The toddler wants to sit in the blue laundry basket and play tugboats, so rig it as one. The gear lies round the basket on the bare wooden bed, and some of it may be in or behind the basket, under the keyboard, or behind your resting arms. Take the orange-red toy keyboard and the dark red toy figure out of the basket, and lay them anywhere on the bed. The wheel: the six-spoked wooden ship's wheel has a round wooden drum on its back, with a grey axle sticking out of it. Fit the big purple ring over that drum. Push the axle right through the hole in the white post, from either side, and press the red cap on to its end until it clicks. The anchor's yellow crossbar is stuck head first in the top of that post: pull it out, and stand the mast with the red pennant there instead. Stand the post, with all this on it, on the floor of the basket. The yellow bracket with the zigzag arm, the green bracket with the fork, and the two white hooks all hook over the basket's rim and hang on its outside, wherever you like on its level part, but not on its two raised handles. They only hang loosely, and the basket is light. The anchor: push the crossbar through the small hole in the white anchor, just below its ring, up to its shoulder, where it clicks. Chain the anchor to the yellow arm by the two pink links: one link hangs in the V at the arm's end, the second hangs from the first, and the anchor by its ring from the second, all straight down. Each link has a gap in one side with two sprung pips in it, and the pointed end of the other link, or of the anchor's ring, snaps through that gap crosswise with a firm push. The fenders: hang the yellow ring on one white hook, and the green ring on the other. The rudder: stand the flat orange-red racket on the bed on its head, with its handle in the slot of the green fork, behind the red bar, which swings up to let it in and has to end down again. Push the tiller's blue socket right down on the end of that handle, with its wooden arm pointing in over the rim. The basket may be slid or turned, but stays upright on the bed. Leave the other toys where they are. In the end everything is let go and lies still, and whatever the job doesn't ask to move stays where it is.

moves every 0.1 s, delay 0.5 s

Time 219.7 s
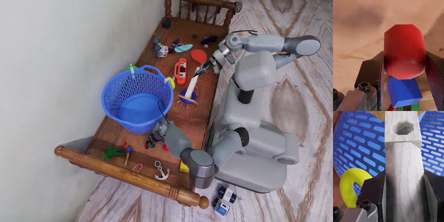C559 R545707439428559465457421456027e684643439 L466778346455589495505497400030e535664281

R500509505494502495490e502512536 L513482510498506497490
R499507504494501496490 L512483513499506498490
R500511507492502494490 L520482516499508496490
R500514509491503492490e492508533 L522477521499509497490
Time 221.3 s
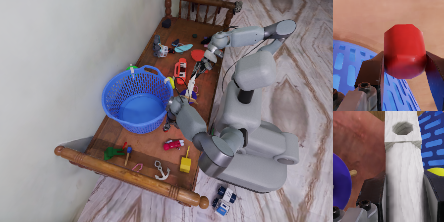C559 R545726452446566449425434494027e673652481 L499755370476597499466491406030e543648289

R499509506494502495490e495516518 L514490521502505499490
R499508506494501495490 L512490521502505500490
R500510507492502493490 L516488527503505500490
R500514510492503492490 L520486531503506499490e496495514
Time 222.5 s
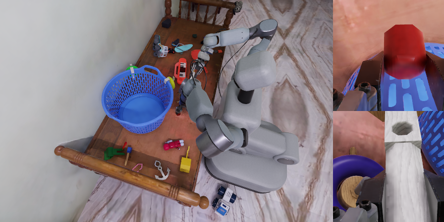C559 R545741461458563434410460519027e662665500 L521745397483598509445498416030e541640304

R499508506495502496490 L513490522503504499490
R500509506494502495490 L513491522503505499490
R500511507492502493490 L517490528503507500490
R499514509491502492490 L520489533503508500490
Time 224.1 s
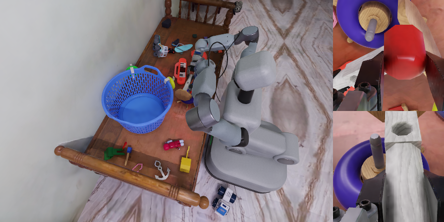C559 R545758472468550420408501538027e650686514 L545736437490595529415507448030e532642328

R501499499e497493499 L499500516505511504490e485518502
R500499499e497493499 L502501514505511502490
L501499509503506501490
L501499507502504501490
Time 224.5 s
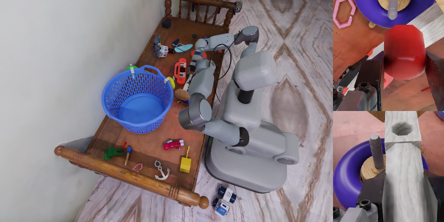C559 R544758472468550419407501538027e650686514 L546736444491593536408507461030e525648331

L500498509503505502490
L500499509503506502490
L500499508503506502490e502498499
L500499508503505501490e504494498
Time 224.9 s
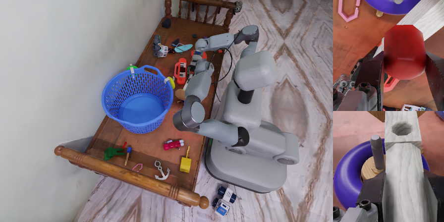C559 R545758472468550419407501537027e650685514 L545737449492590543403504475030e520654332

Re497494499 L497499507503504503490
Re497493499 L498498506502503502490
L502498503
L501496502e505493499
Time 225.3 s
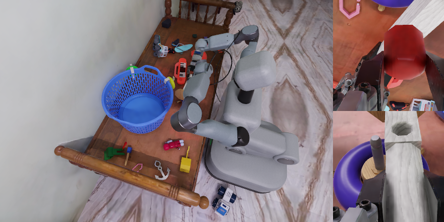C559 R544758472468549419407501537027e649684514 L546738452494588546402503482030e519656333

L500496502e505493499
L498496502
L499496502
L499496502
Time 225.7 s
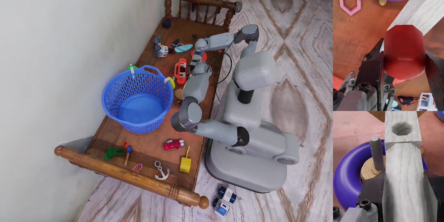C559 R544758472468549419407501537027e649683514 L545739454494588548401501486030e519656333

L499496502
L499496502
L499496502
L499497502
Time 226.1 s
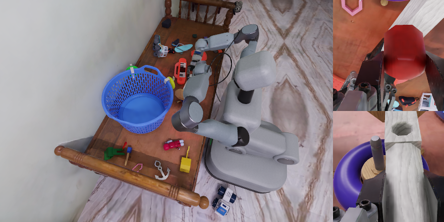C559 R544758472468549419407501537027e649683514 L545738454494587548401501486030e520655333

L500498502
hold
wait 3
R501500497
R502501494
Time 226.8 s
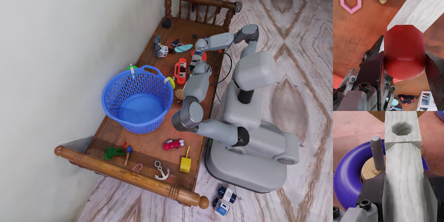C559 R544758472468549419407501537027e649683514 L545738454494587549401501486030e520655333

R503502492
R502502492 Le510487498
R502501493 Le512485498
R502501494 L496500498
R502501494 L498501499
R502502493
R502502493 Le509489499
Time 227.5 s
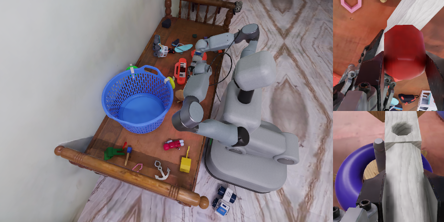C559 R545758469468549419407500538027e649681513 L546738454495587549401502487030e521653333

R503501493e498492498 Le511487499
R503501493e498492498 L497500499
R503503494 L498501499
R503503493
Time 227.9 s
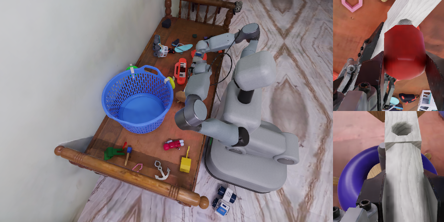C559 R545758467468549419407500538027e649680513 L545737454494587549401501487030e524650333

R502502493 Le508491500
R503502493 Le510490500
R503502493 L498500499
R503503493
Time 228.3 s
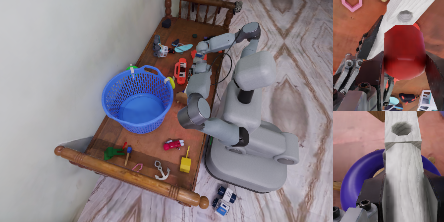C559 R546759464467549419407500538027e649677512 L545737454494587549401501486030e527646333

R502502494
R502501497 Le505495500
Le505495500
R501504500 L499503499
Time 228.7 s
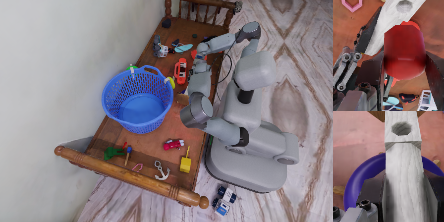C559 R547759461467549419407501538027e649677512 L545737454494587549401501486030e529645333

R500507500 L500506500
R501509500 L501509499
R500507501 L501509499
R500506501 L501509498e503497502
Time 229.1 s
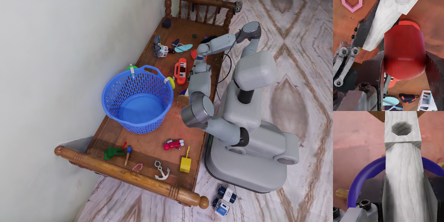C559 R547759460468549419407501537027e649676512 L545737454494587549401501486030e529644333

R500507501 L501509499e504496502
R500507500 L500508498
R500507500 L500508499
R500507501 L501509499500501500490
